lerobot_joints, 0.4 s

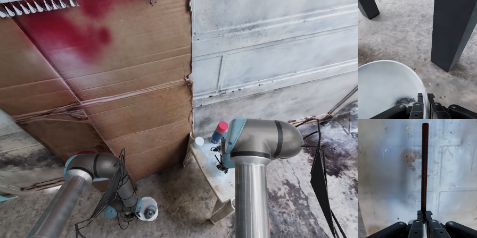R joints 89 -12 89 -149 -96 149, 526 -205 484, -29 -10 -95, 51 -86 -7, 7. L joints 100 26 82 -170 -111 -26, 223 383 230, -37 -42 -83, -67 74 -8, 10. Camera 121 -12 1663, 56 11 -82, 11 -99 -6
{"right_j1.pos": 89.1, "right_j2.pos": -12.3, "right_j3.pos": 88.8, "right_j4.pos": -149.4, "right_j5.pos": -95.6, "right_j6.pos": 148.7, "right_grip.pos": 8, "left_j1.pos": 99.8, "left_j2.pos": 26.1, "left_j3.pos": 81.6, "left_j4.pos": -169.8, "left_j5.pos": -110.9, "left_j6.pos": -25.7, "left_grip.pos": 11}

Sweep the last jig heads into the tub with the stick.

{"right_j1.pos": 89.1, "right_j2.pos": -12.3, "right_j3.pos": 88.8, "right_j4.pos": -149.4, "right_j5.pos": -95.6, "right_j6.pos": 148.7, "right_grip.pos": 0, "left_j1.pos": 99.9, "left_j2.pos": 26.4, "left_j3.pos": 81.6, "left_j4.pos": -169.8, "left_j5.pos": -110.9, "left_j6.pos": -25.6, "left_grip.pos": 0}
